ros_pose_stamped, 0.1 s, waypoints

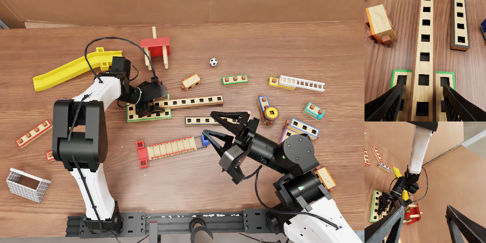R 218 -37 311, 49 87 2, 42 -26 87, 53. L 397 104 36, 4 -70 -71, -100 -8 1, 53. Camera 27 32 872, 34 0 -94, -2 -100 -1
right_pose: {position: {x: 0.2185, y: -0.0372, z: 0.3109}, orientation: {x: 0.345, y: 0.610, z: 0.714, w: 0.001}}
right_gripper: {position: 0.0530}
left_pose: {position: {x: 0.3967, y: 0.1041, z: 0.0363}, orientation: {x: 0.680, y: -0.627, z: 0.274, w: 0.262}}
left_gripper: {position: 0.0535}

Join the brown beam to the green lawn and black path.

right_pose: {position: {x: 0.2185, y: -0.0372, z: 0.3103}, orientation: {x: 0.346, y: 0.612, z: 0.711, w: -0.001}}
right_gripper: {position: 0.0536}
left_pose: {position: {x: 0.3970, y: 0.0973, z: 0.0680}, orientation: {x: 0.678, y: -0.631, z: 0.275, w: 0.258}}
left_gripper: {position: 0.0530}
